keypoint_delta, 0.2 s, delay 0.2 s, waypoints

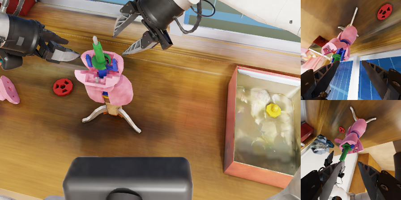R -70 474 414, -72 67 -16, 48 33 -81, 45. L -202 529 444, 61 73 33, -62 18 76, 66. Camera 854, -1 87 49, 100 1 0

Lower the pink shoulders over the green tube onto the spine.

R491501509508513511499497491 L487503505474512501501499519
